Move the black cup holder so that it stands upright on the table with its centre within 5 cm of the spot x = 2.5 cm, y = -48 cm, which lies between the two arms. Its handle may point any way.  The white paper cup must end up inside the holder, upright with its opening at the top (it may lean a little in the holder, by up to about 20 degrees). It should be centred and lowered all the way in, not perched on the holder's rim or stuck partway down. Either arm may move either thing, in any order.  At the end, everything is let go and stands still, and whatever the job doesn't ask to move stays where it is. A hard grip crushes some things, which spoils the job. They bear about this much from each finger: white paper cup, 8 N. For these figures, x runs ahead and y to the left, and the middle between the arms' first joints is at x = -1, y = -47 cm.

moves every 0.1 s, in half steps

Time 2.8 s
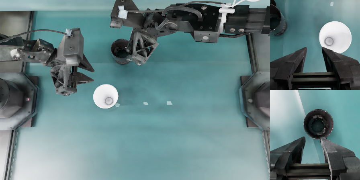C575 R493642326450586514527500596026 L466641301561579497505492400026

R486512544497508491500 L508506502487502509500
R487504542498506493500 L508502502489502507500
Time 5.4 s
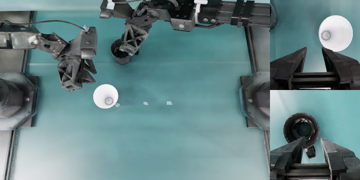C575 R490650335461591512532501595026 L467646301550585484503480402026

R504524520 L525516479501504498500
R500536521 L528530477500506500500
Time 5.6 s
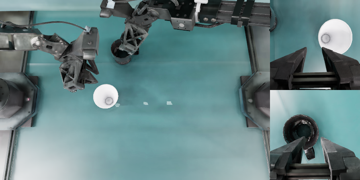C575 R490649337459590513532501595026 L469647300551584484503480402026

R499548518 L526538477499508502500
R497554510 L520536483499506502500
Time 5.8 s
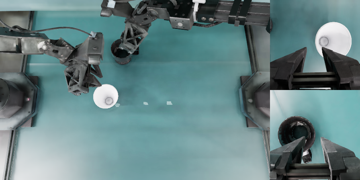C575 R489652338459590513532501595026 L472649299551584483502480402026

R494548506 L516532488
R496540505501498496500 L512526489
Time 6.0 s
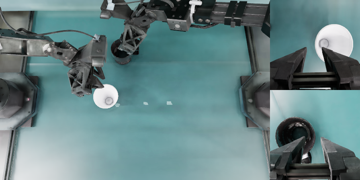C575 R489654338459591513532501595026 L473651298551584483501480402026

R496534505 L510522488
R496532505 L507522490
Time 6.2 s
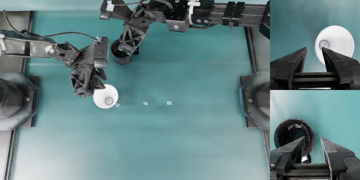C575 R488655339459590513532501595026 L474653298551584483501480402026

R497534503 L507522490
R497534503 L509522490
